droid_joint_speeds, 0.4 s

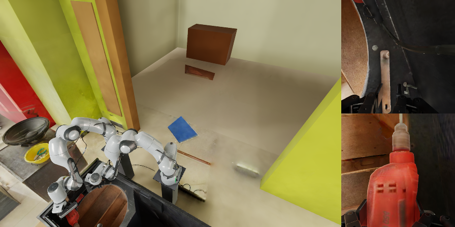R joints -19 47 23 -113 -31 162 -56, 624 -230 36, 14 14 -98, 98 -16 12, 78. L joints -74 49 17 -104 -80 148 31, 327 -257 33, -13 -45 -88, -38 -80 46, 27. Camera 617 687 1507, -66 -36 -66, -48 88 0

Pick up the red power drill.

[0.00, -0.01, 0.01, -0.01, 0.00, 0.00, 0.00, 0.58, -0.02, -0.08, 0.03, -0.06, 0.04, -0.01, -0.05, 0.70]
